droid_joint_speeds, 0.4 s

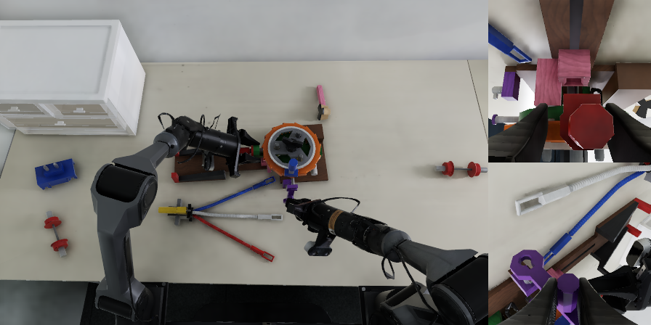R joints 31 85 -18 -40 -29 -97, 231 -75 100, 45 64 -62, -5 71 70, 14. L joints -16 124 -75 -70 51 -59, 383 22 77, 5 -77 -64, 100 7 0, 40. Camera -11 4 989, 37 5 -93, 2 -100 -4

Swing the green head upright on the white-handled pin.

[0.00, 0.00, 0.00, 0.00, 0.00, 0.00, 1.00, 0.00, 0.00, 0.01, -0.01, -0.01, 0.01, 0.85]
